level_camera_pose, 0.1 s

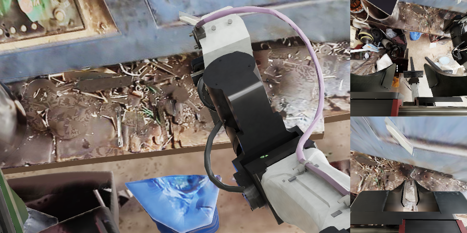R -53 671 313, -28 48 83, 95 0 32, 22. L -258 407 73, -11 87 49, 98 0 22, 87. Camera 714, -17 92 36, 98 18 0
R487668328472548583595500532022 L436602268489587549598500522087

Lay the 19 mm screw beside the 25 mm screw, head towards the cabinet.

R487668328472548583595500532000 L436602268490587549598500522087
